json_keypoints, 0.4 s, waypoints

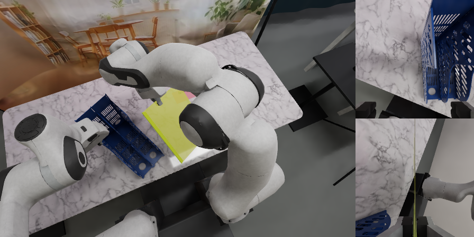R 436 -72 256, -74 -27 -62, -52 -35 78, 4. L 317 232 324, 0 0 -100, 38 -92 0, 78. Camera 81 -16 986, 33 -14 -93, -38 -92 0
{"right": {"points": [524.5, -39.2, 330.6, 442.1, -67.5, 247.1, 429.6, -76.0, 265.8]}, "left": {"points": [317.6, 232.1, 443.7, 335.8, 187.2, 323.5, 298.2, 277.7, 323.9]}}

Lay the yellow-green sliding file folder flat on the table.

{"right": {"points": [539.7, -44.7, 299.3, 456.7, -69.6, 215.6, 444.8, -74.4, 231.4]}, "left": {"points": [312.6, 173.9, 428.7, 331.1, 127.5, 309.0, 295.5, 218.8, 308.3]}}
